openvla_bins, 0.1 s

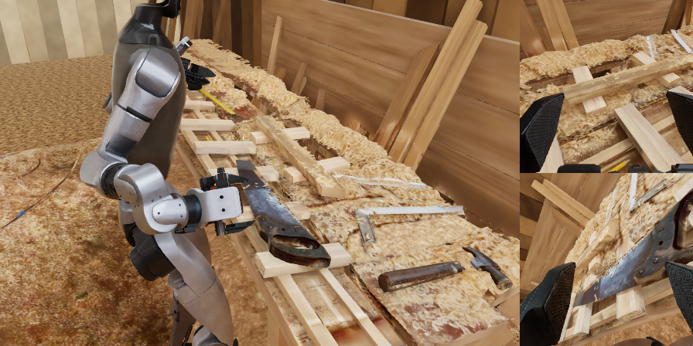R -25 49 800, 78 -7 63, 16 98 -8, 69. L -141 -269 1251, 96 28 3, -9 42 -90, 82. Camera 560, 0 -88 -47

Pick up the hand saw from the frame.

128 133 131 139 128 137 210 128 128 128 128 128 128 255
